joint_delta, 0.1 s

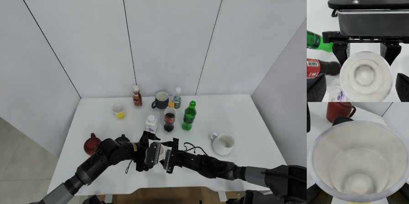R joints 60 85 -38 -3 -19 -30, 211 50 153, 46 80 -40, 84 -25 48, 58. L joints -44 62 -57 -17 50 77, 184 69 225, 29 -60 -75, -83 22 -50, 85. Camera -63 68 844, 63 0 -78, -2 -100 -2

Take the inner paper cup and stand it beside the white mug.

R498457524497517504498 L538456473499580500501
